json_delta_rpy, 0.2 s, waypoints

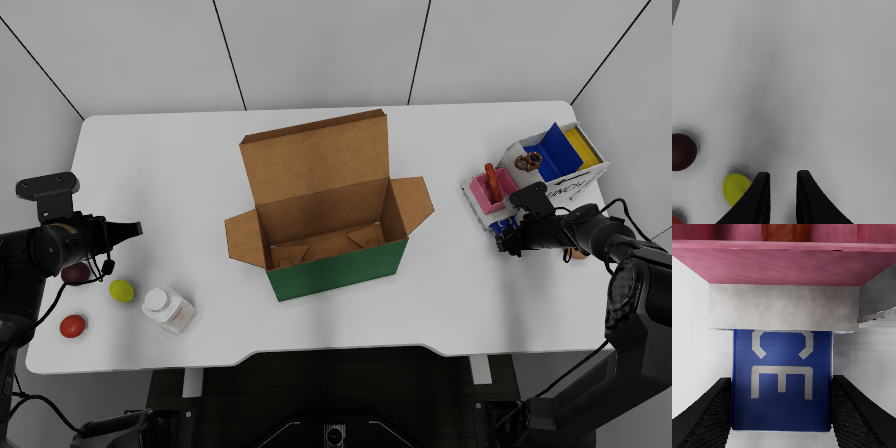R 365 -369 40, 36 15 -92, 37 -93 -1, 50. L 295 362 229, 51 9 -86, 19 -98 0, 12. Camera 1 -1 880, 42 -1 -91, -1 -100 0

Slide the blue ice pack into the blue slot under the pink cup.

{"right": {"position": {"x": 5.5, "y": 1.9, "z": -1.0}, "rotation": {"roll": 0.2, "pitch": -0.2, "yaw": -0.4}, "grip": 0.40}, "left": {"position": {"x": -0.1, "y": -0.3, "z": 0.3}}}
